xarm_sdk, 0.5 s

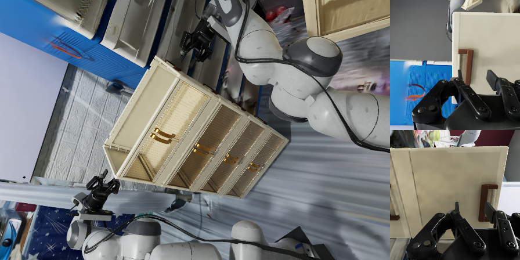R 640 37 849, -20 98 -2, 1 2 100, 50. L 516 576 872, 27 -96 -1, -2 0 -100, 50. Camera -139 -144 1373, 64 36 -67, -35 -64 -68
right.set_servo_cartesian([639.9, 37.2, 849.3, 91.3, -0.9, -168.7])
right.set_gripper_position(486)
left.set_servo_cartesian([516.4, 576.4, 872.1, -90.4, -0.8, -164.2])
left.set_gripper_position(485)

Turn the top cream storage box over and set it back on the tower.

right.set_servo_cartesian([641.0, 35.6, 850.3, 91.0, -0.8, -168.5])
right.set_gripper_position(488)
left.set_servo_cartesian([515.0, 584.3, 875.0, -89.3, -1.0, -165.2])
left.set_gripper_position(490)
